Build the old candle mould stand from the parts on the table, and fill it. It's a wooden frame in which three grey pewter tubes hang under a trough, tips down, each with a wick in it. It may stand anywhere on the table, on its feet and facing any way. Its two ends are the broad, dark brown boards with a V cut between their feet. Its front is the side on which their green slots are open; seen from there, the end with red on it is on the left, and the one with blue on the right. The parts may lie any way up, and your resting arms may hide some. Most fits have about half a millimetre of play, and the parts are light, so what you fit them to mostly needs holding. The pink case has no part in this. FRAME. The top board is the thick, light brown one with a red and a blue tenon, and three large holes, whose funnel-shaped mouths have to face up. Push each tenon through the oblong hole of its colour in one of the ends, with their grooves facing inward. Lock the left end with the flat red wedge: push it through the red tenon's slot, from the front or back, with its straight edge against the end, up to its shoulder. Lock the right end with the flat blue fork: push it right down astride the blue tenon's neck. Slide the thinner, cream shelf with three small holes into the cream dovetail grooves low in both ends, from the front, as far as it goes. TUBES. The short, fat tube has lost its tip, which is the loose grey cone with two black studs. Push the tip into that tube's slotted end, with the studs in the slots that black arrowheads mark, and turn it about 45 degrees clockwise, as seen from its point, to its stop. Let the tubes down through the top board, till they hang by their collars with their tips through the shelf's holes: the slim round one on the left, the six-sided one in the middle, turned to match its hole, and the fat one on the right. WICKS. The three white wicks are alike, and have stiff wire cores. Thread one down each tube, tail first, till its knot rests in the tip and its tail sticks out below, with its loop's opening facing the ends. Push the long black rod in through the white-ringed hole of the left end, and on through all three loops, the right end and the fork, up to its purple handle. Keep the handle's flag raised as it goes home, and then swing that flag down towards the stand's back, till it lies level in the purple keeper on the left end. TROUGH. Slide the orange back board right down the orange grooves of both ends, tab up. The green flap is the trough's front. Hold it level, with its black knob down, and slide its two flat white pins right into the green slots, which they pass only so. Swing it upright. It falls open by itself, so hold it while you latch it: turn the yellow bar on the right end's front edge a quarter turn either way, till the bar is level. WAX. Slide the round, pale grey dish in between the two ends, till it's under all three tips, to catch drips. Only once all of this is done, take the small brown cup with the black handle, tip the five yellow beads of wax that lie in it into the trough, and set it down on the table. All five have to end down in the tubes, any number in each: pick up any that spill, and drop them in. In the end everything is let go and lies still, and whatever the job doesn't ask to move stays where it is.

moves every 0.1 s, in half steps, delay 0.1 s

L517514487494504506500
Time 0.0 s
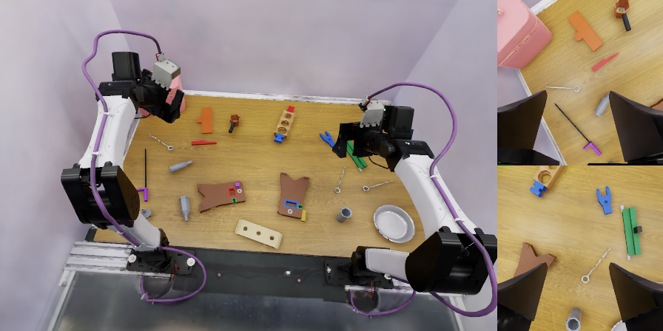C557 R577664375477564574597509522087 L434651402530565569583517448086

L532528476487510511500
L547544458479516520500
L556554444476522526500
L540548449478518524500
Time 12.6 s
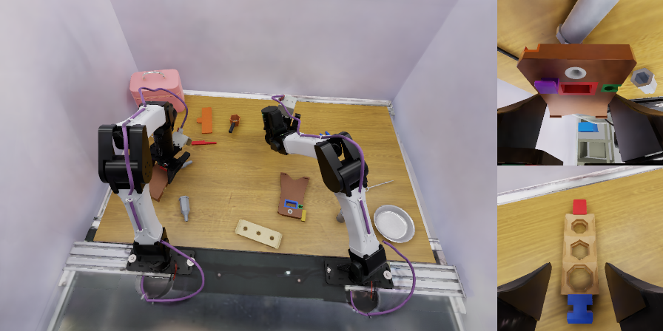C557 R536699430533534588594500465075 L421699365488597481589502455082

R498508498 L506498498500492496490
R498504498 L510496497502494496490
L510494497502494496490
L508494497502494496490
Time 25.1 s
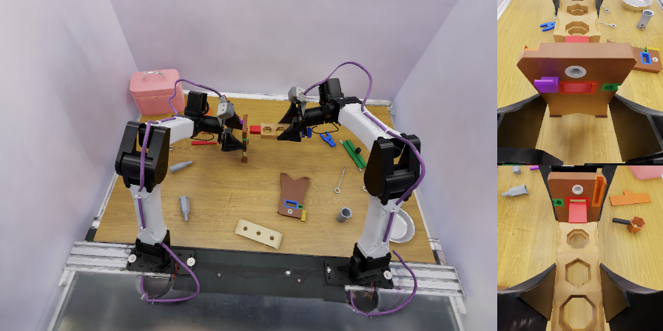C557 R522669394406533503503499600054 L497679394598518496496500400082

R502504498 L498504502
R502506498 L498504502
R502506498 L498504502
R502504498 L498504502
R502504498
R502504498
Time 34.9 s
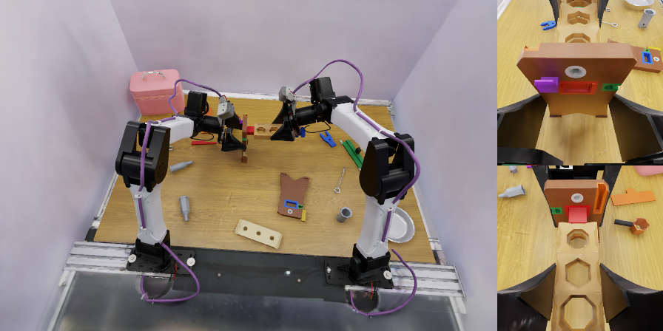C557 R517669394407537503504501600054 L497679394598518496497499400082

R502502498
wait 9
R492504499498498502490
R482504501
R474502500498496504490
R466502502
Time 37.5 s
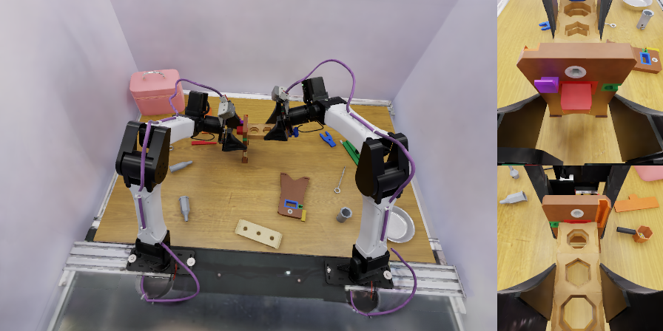C557 R511670394407536502503502600054 L497679394598519496496499400082

R486500505502498502490
R490500507502500502490
R494500506502502502490
R500502504502504500490
R498502504
R496498504
R494496504 L500496502
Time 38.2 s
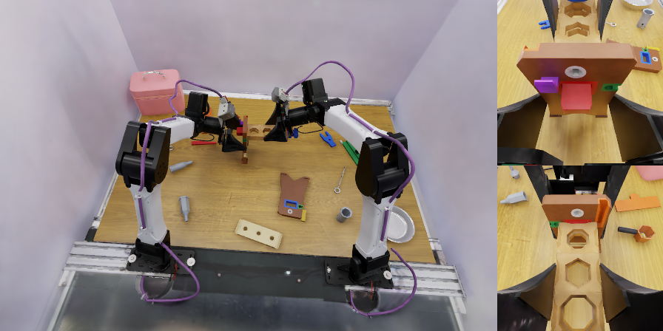C557 R511670394406535501503503600054 L497680394598519496496498400082

R496496504 L500496502
R496496504 L500496502
R494496504 L500496502
R496496504 L502496502
R498496506 L500496502
R501496508 L500496502
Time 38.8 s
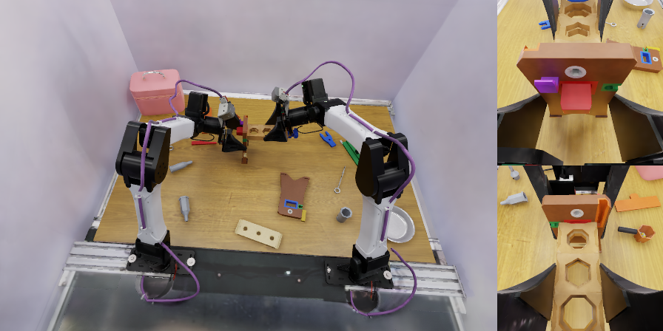C557 R511670394406535502503503600054 L497680394598519496496499400082

R500496506
R500496506
R500496506
R500498506
R500498506
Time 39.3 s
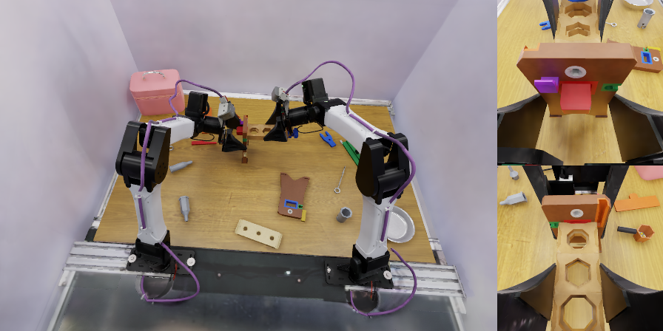C557 R511670394406535502504503600054 L497679394598519496496499400082

R500498506
R498500504
R498500504
R500500504
R500500504
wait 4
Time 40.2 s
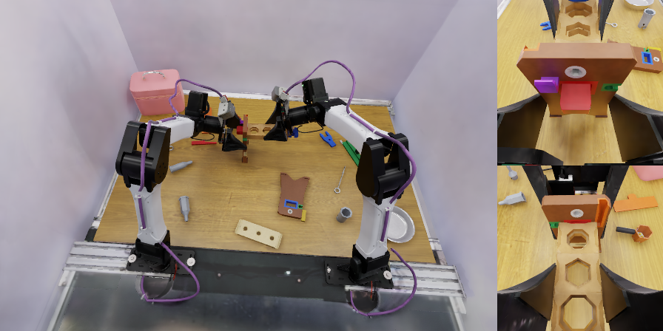C557 R511670394406535503504502600054 L497679394598519496496499400082

hold
hold
R500500504500500500533
R500500504500500500533
R500500502500500500532
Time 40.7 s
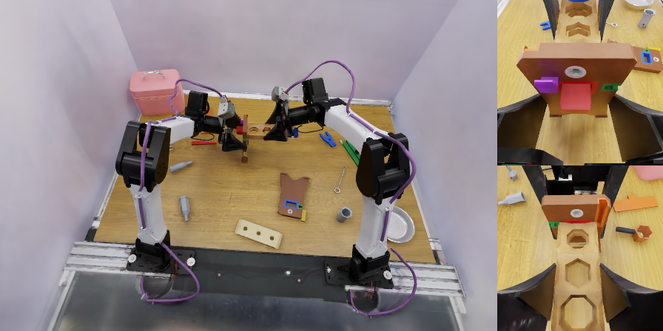C557 R511670395407536504504501600069 L497679394598519496497499400082

R500502496
R499508490494498500500
R499508490494498500500
R499508490494498500500
R499506490494498500500
R499506490494498500500
R499506490494498500500
R499506492494498500500
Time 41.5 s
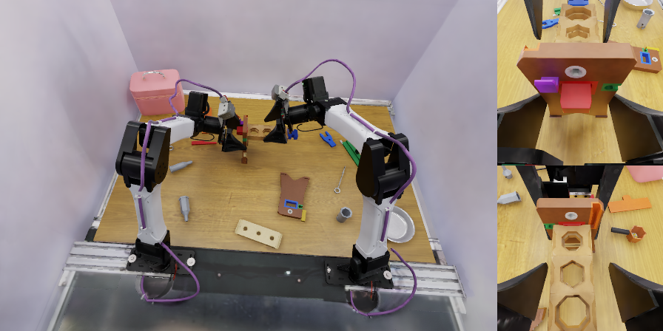C557 R511669396407536505505499600086 L497679394598519496497498400082

R499506492
R500504494
R500504496
R498502496
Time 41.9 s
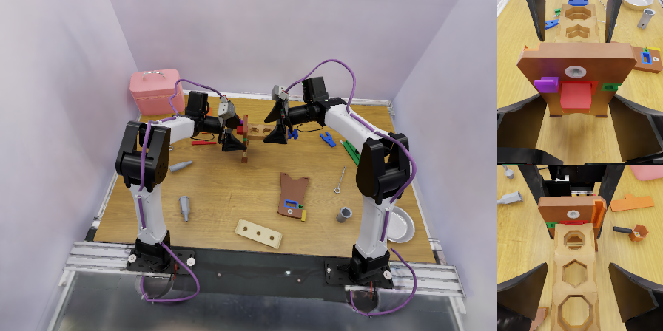C557 R511669395407536504505501600086 L497679394598519496497499400082

R498504498
hold
hold
hold
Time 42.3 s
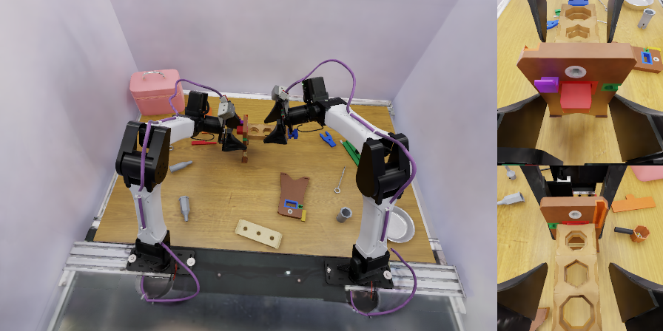C557 R511669395407536504504501600086 L497679394598519496496499400082

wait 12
R504490502
R508478501
R514466501
R518456501
R518444503
R520442501
R515448491502506496500 L489518515502500502490
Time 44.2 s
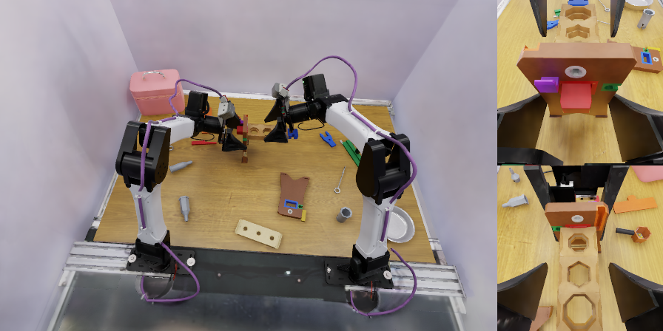C557 R511666394407536503504503600086 L497679394598518496496499400082

R510454479499512490500 L476536530
R507450463497526482500 L478534528
R510438451496538474500 L478520522
R512426441496548472500 L485498509
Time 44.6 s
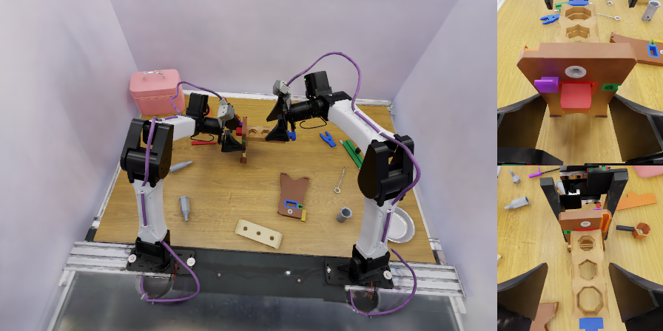C557 R512664392408540505509507599086 L496685397598519496496499400082

R514420447500554474500 L494484504
R527432456498560478500 L496482504
R535444463497566480500 L496484504
R542454469497568486500 L496484504
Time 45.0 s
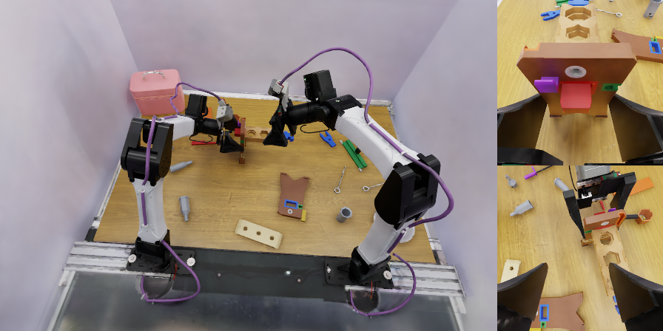C557 R512654380416550520528508596086 L495685397598520496496500400082

R542454471499570490500 L496486502
R544462471500570494500 L496490500
R542466475500572496500 L496494500
R540480477496570498500 L498494500
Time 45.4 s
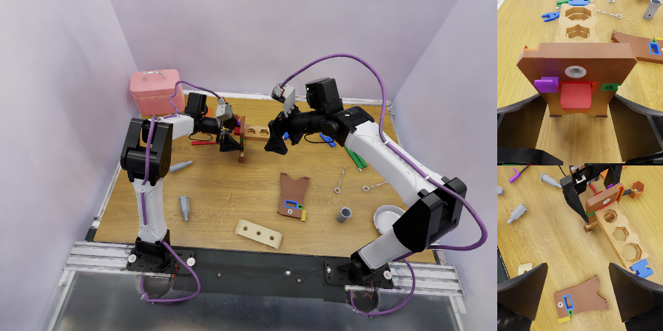C557 R515651371427557538552510585086 L495685398598520496496499400082

R539494479494570500500 L500494500
R537510481490570501500 L500494500
R535520481490570501500 L500494500
R533530482490570499500 L500492500
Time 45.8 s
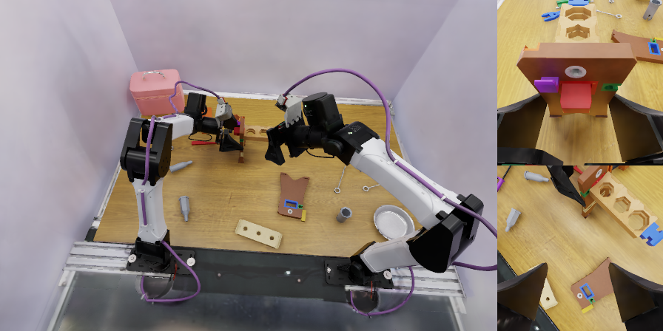C557 R518654364440563550572515568086 L495685398598520496496499400082

R533538480490570497500 L500494500
R533546480492568495500 L500494500
R533552482491566493500 L500494500
R533538490496554494500 L500494500
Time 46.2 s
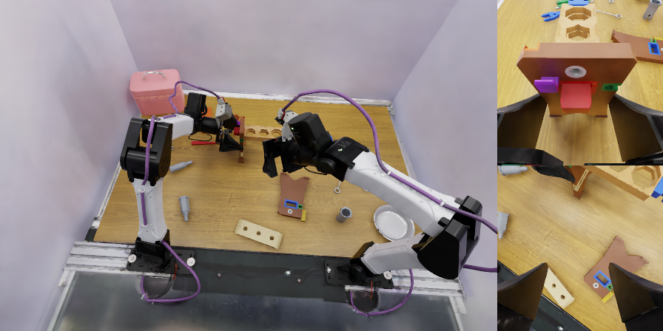C557 R519663357454569555585518549086 L495685398598520496496499400082

R535540489499554492500 L500494500
R539546485501552488500 L500496500
R537546483501548486500
R543550481505550484500
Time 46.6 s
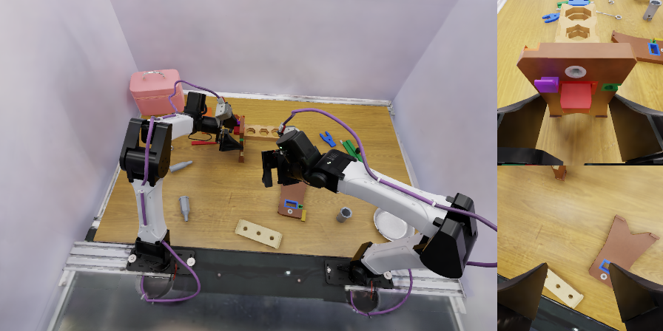C557 R520674351469576558595517528086 L495684398598519496496500400082

R549552482507554483500
R549552484509550481500
R557554482514550479500
R561552483522552478500
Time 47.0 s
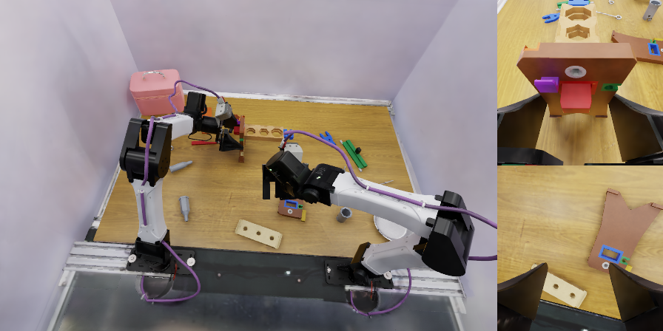C557 R523684344483579560599513511086 L495684398598519496496500400082

R559538490525546480500
R564532493531546480500
R564522503537542481500
R566520503539540481500
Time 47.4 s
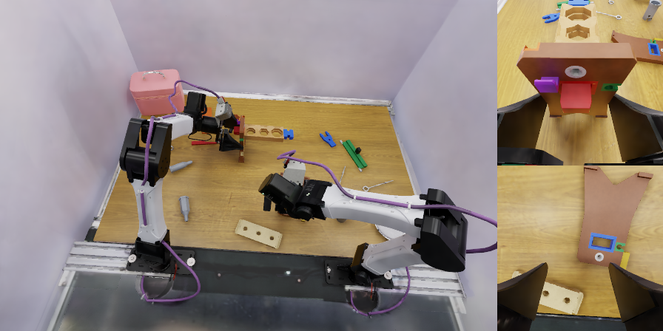C557 R528693339499576565600506495086 L495684398598519496496500400082

R559516518533530484500
R549506535529524488500
R539498543527518490500
R527494544525514492500
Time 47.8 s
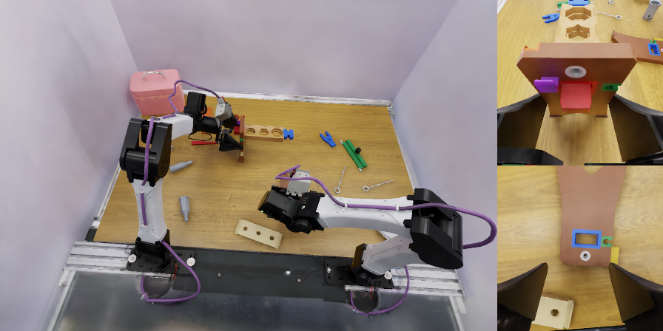C557 R533699337509572569599501486086 L495684398598519496496500400082

R527492544523512492500
R527490540521512492500
R527490540519510491500
R527492538519508489500
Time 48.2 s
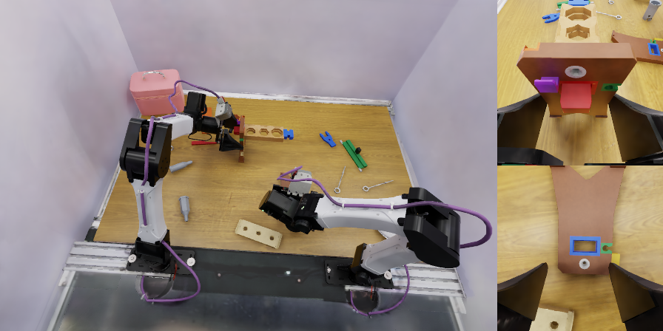C557 R534701339510570571598503483086 L495684398598519496496500400082

R527490536519508487500
R526486530517506487500
R524480528517506487500
R526480526517506487500
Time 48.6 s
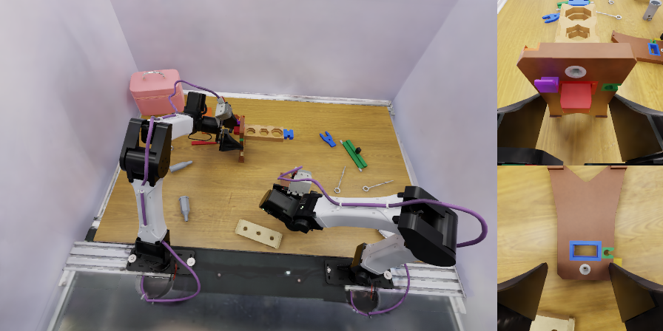C557 R534703340511569572598504482086 L495684398598519496496500400082

R528480524517506487500
R528480524517506487500
R526482522515506487500
R519482517511504491500
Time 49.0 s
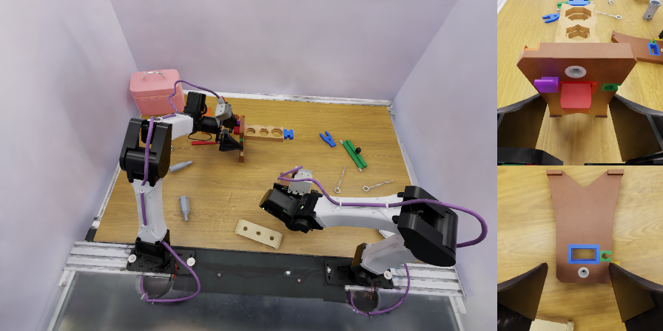C557 R535702342513567573598502481086 L495684398598519496496500400082

R513486513510504493500
R509490507506502496500
R504492504
R500496500
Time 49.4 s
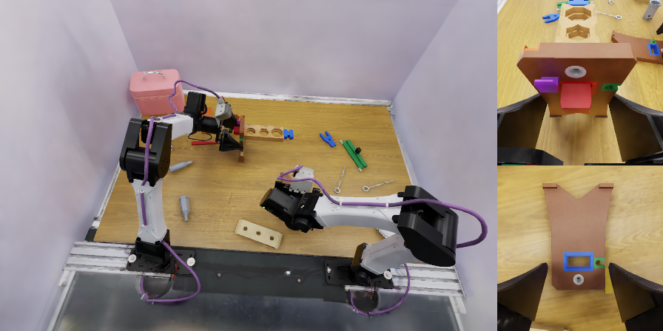C557 R537701344516563576598499480086 L495684398598519496496500400082

hold
hold
hold
hold
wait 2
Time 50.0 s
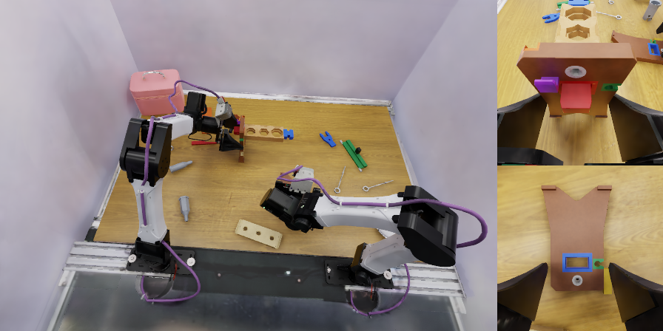C557 R538700344517562576598499479086 L495684398598519496496500400082

R496498500
R496498500
R496498500
R496498500
R496498500
R496498500
R496500500
hold
R496504506
R499508512
R499512516
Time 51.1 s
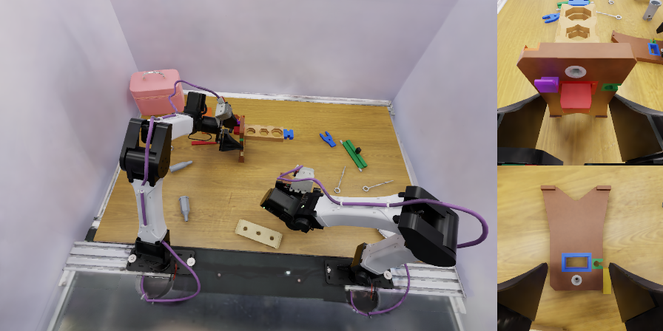C557 R538700344517562576598498479086 L495684398598519496496500400082

R497516518
R497520516
R497526514498498502500
R501528510
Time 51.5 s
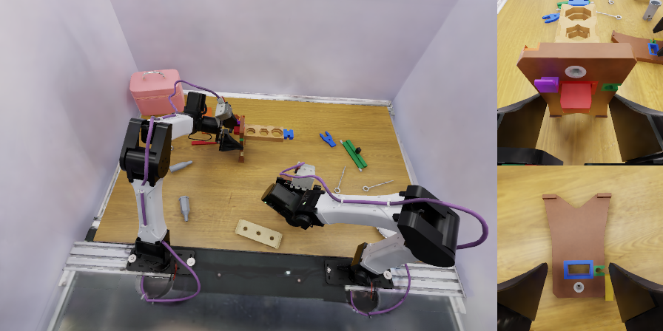C557 R538700347517562577598501478086 L495684398598519496496500400082

R502530504
R504528496496496496500
R506528494496496494500
R507528491494496494500
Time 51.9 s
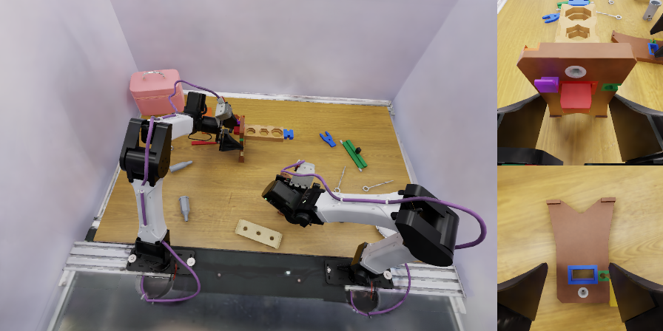C557 R537700349516561577597503478086 L495684398598519496496500400082

R507530491494498494500
R507526491494498494500
R504516496
R500504500
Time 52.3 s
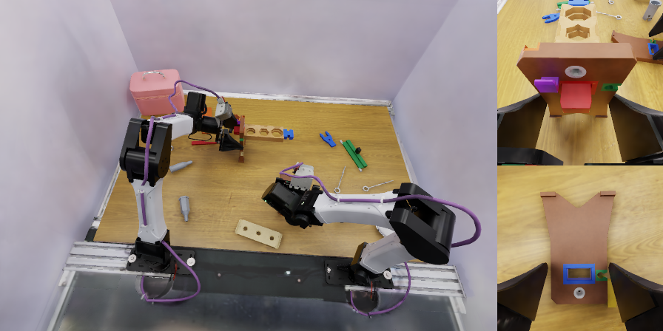C557 R538703348517563576598500479086 L495684398598519496496500400082

hold
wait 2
R502502504
R503506508
R503510512
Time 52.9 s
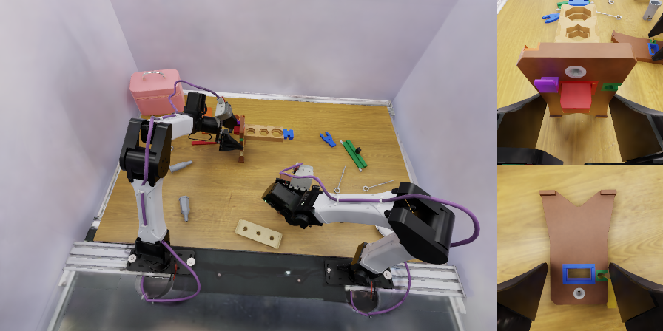C557 R538704348516563576598500479086 L495684398598519496496500400082

R503514512
R503514512
R501514512
R501512514
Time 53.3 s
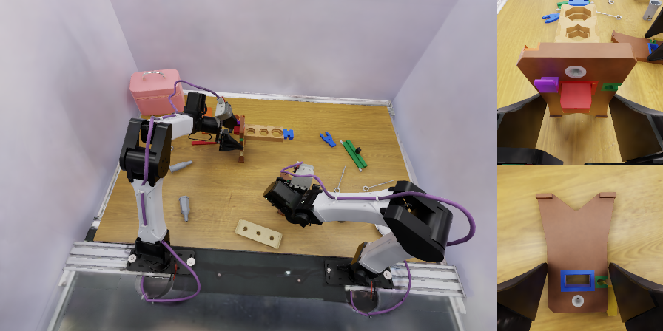C557 R539705350517563576598500478086 L495684398598519496496500400082

R501512514
R501512512
R499512512
R499510508
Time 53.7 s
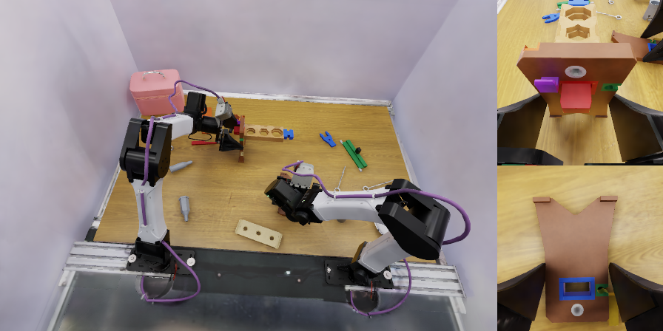C557 R539707352517563576598500478086 L495684398598519496496500400082

R498506506
R498502502
hold
hold
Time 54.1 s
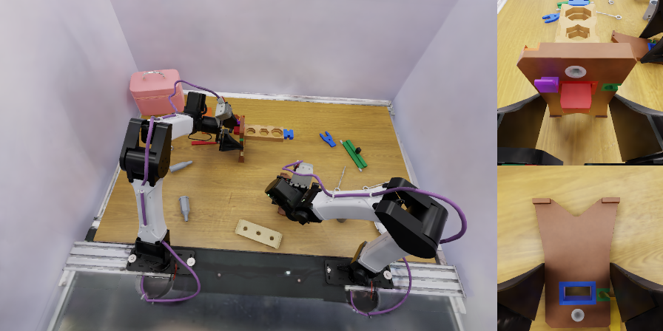C557 R539708352517563576598500479086 L495684398598519496496500400082

R498502500500500500460
R498500500500500500460
R500500500500500500460
R500500500500500500460
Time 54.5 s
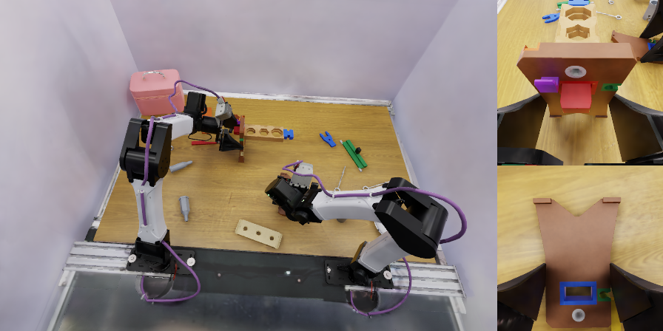C557 R539708353516563576598500479082 L495684398598519496496500400082

R500500500500500500460
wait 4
R498476498
R496452498
R502436506490504507490
R507424518483512513490
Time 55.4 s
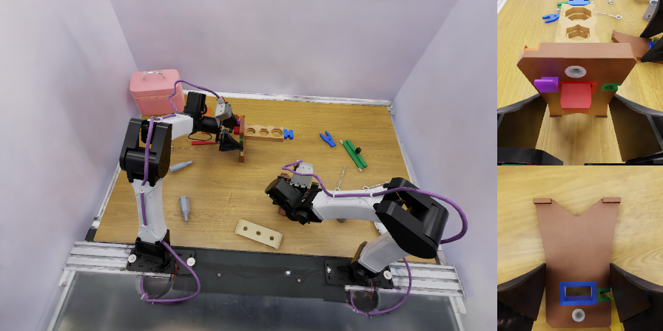C557 R540707352517564575598498479082 L495684398598519496496500400082

R512424527476520522490
R518436527470524526490
R521450514464524529490
R520456505462524531490
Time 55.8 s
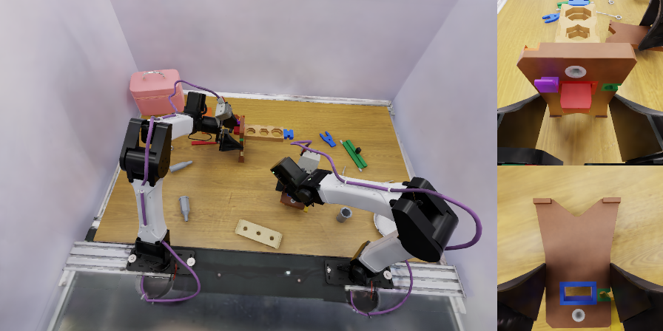C557 R542699357518573565595504469082 L495684398598519496496500400082

R516454501462524535490
R514452499463526537490
R514452495463526537490
R514450493463528537490
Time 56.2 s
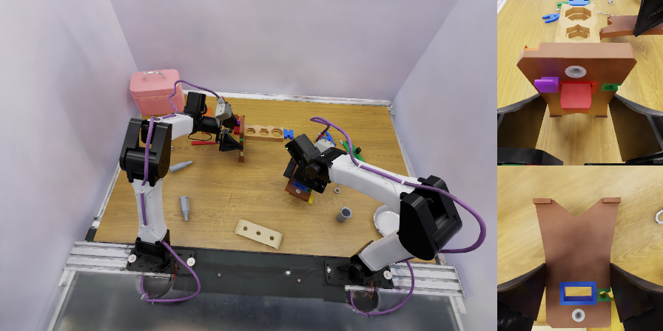C557 R547693360514586550589512455082 L495684398598519496496500400082

R513446489465528539490
R513440487465530541490
R513432487467530543490
R511426489469530542490
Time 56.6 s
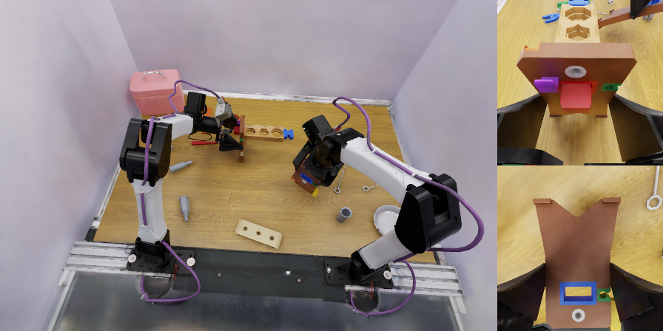C557 R551687361505594534578518440082 L495684398598519496496500400082

R510414493471532544490
R512404497473532544490
R517386509479532542490
R519372517483532539490
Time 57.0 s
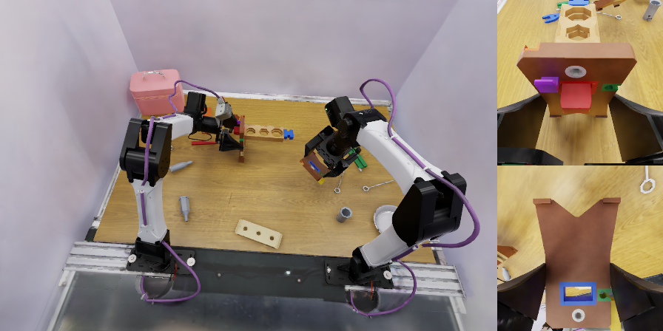C557 R556676364493597524563524426082 L495684398598519496496500400082

R520372529494522527490
R517380537501514514490
R510400547508506501490
R504418558512502493490
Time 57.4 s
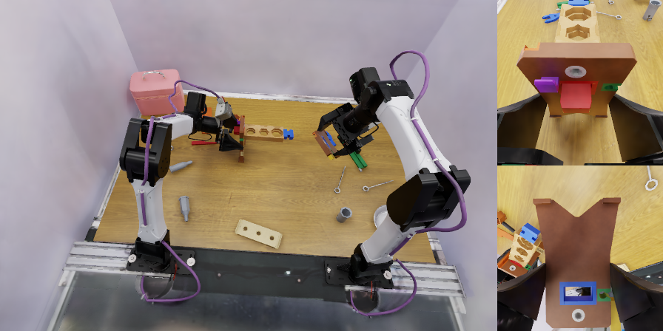C557 R561658374486595528551531419082 L495684398598519496496500400082

R496462560504508502490
R488500559495512512490
R487520543489514517490
R479530536484518529490
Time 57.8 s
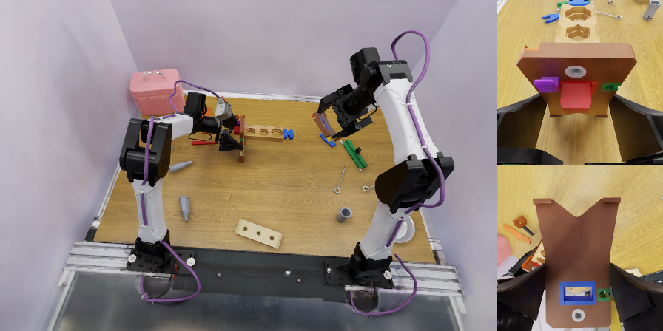C557 R560653385487594532549534420082 L495684398598519496496500400082

R470528530483520539490
R462526527481522547490
R458534527480524552490
R457542521476524552490
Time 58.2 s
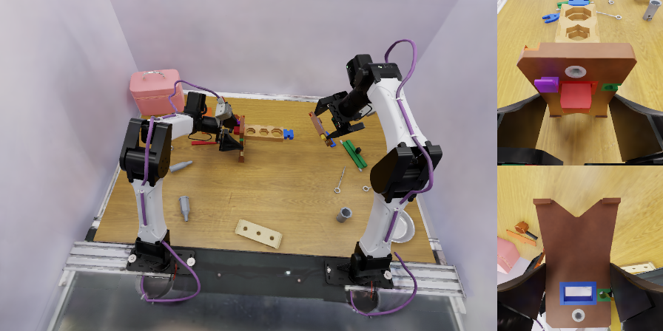C557 R558663390477595522537529412082 L495684398598519496496500400082

R457542517474526554490
R461534517474526554490
R463530517474526554490
R465528515474526554490
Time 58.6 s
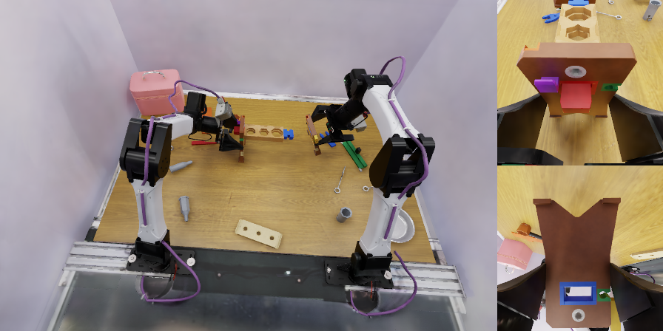C557 R555674392461591512521521404082 L495684398598519496496500400082

R467528510472526554490
R469528508472528554490
R471524508472526554490
R475510508479522544490
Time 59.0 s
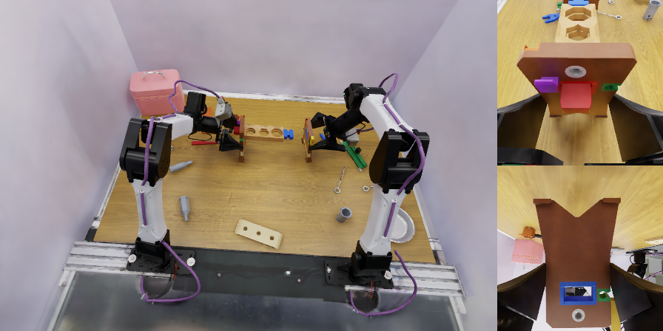C557 R553682393447585506507511401082 L495684398598519496496500400082

R469498508487514535490
R462490507494510527490
R458486503498506522490
R460490499495506520490
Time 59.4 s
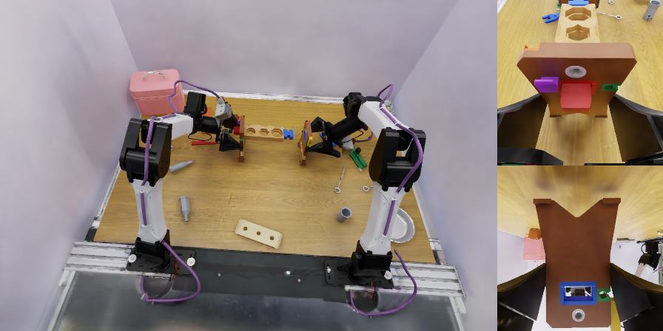C557 R552688395437578505497504400082 L495684398598519496496500400082

R460486499495504518490
R458482499497502518490
R458482497497502518490
R460484495495502518490
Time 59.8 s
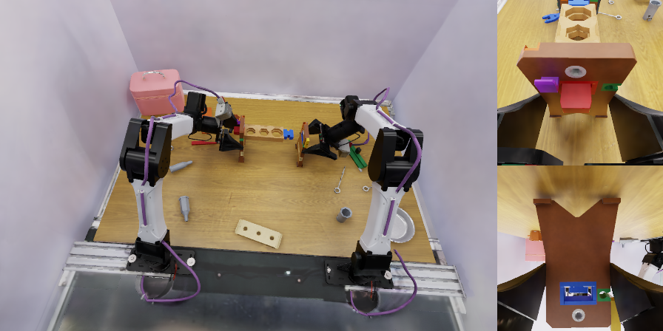C557 R550691395436577506495503400082 L495684398598519496496500400082

R464484495495502516490
R468478496495500516490
R471478494497500514490
R473478494497500514490
